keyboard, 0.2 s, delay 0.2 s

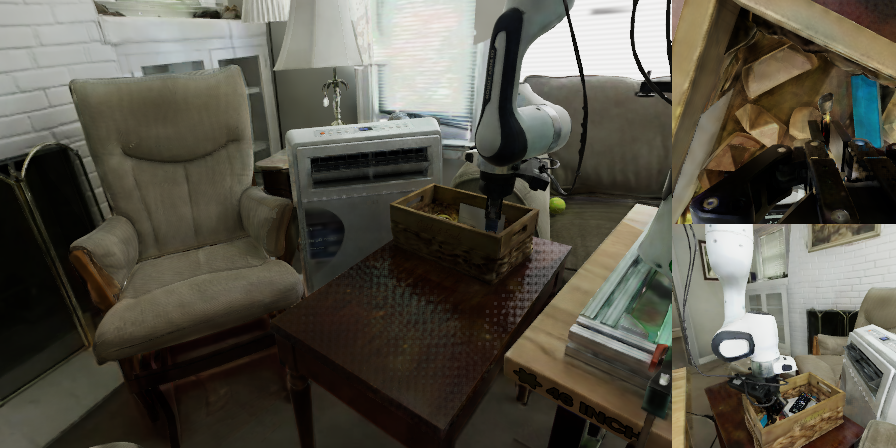R 340 459 828, 0 100 0, -39 0 -92, 13. Camera 523, -3 44 90, 100 7 0

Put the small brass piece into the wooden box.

> x13
